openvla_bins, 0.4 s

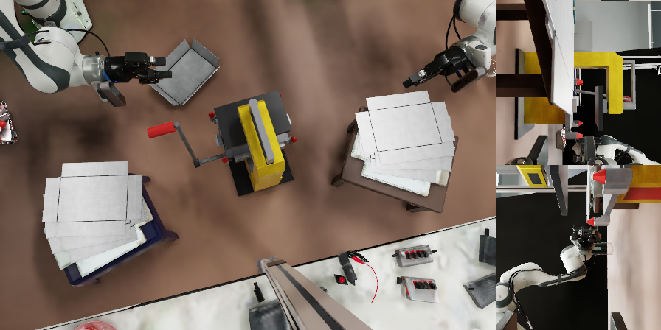R -235 -281 946, 100 -3 0, 0 21 98, 70. L 490 -251 979, -89 45 -10, 0 -21 -98, 31. Camera 1078, 0 -21 -98

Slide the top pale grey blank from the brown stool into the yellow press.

128 128 128 128 128 128 203 128 145 125 128 128 128 89
